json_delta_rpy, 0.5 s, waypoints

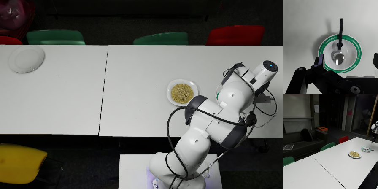R 437 -434 211, 0 0 -100, 2 100 0, 88. Camera -121 142 1363, 46 1 -89, 0 -100 -1

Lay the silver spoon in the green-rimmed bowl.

{"done": true}
